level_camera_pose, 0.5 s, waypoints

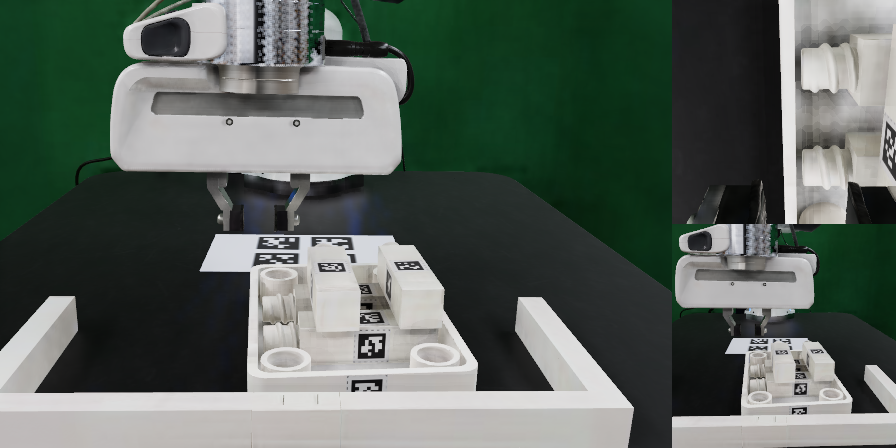R -53 135 486, -1 100 -1, 100 1 9, 22. Camera 239, 1 28 96, 100 -2 0
R487534372499600499600501509022

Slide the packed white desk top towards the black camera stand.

R485551371501600500599499511021
